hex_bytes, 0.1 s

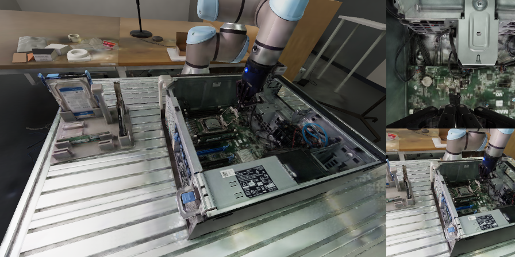R 210 324 429, 0 100 1, 29 1 -96, 0. Camera 415, 9 72 69, 99 -12 0

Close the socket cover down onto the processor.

77E7FC7D6800800800FEE
